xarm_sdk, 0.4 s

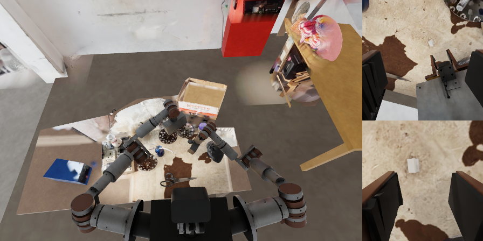R 439 -61 73, 12 19 -98, 84 -55 0, 37. L 490 39 222, -15 -15 -98, 57 -82 3, 60. Camera -33 14 1336, 48 0 -88, -4 -100 -2
right.set_servo_cartesian([439.4, -60.7, 73.0, -179.7, -12.7, 56.8])
right.set_gripper_position(434)
left.set_servo_cartesian([490.3, 39.1, 222.3, 178.1, 12.1, 34.3])
left.set_gripper_position(704)

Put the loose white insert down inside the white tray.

right.set_servo_cartesian([437.9, -44.9, 64.0, -179.5, -12.7, 57.1])
right.set_gripper_position(422)
left.set_servo_cartesian([490.0, 38.5, 222.6, 178.0, 12.1, 34.2])
left.set_gripper_position(710)
